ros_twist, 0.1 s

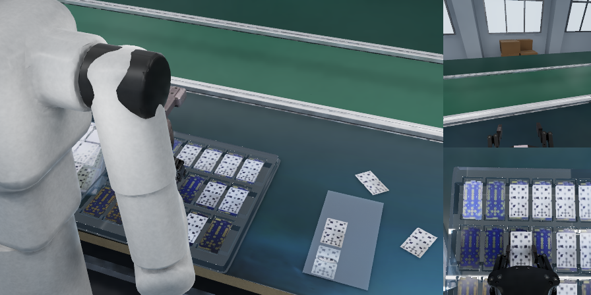R 335 -105 46, 44 1 -90, 1 -100 0, 43. L 565 237 174, 95 -13 -30, -13 -99 1, 71. Camera -499 -550 830, 74 28 -60, 36 -93 0

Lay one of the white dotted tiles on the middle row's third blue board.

right_twist: {linear: {x: -0.009, y: 0.012, z: -0.009}, angular: {x: 0.00, y: 0.00, z: 0.00}}
right_gripper: {position: 0.039}
left_twist: {linear: {x: 0.000, y: 0.000, z: 0.000}, angular: {x: 0.00, y: 0.00, z: 0.00}}
left_gripper: {position: 0.071}
